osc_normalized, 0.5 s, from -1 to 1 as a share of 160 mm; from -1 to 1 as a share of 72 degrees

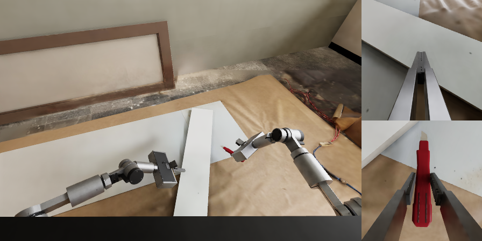R 613 -280 76, 30 25 -92, 64 -77 0, 22. L 521 -10 69, 26 -69 -67, -93 -36 0, 0. Base. Camera 143 -2 865, 66 0 -75, 0 -100 0

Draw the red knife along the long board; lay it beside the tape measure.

[0.088, 0.126, -0.166, -0.021, 0.020, -0.016, 1.00, 0.023, -0.045, -0.180, 0.003, 0.000, 0.000, 1.00, 0.000, 0.000, 0.002]
